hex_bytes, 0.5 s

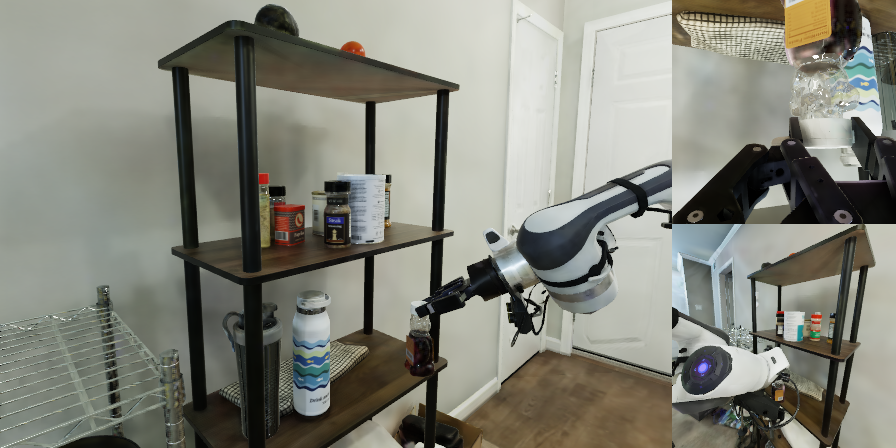R 181 290 742, -79 53 30, -37 -3 -93, 40. Camera 514, 0 16 99, 100 0 0

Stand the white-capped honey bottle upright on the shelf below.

846660AC67F980B7FFFFF
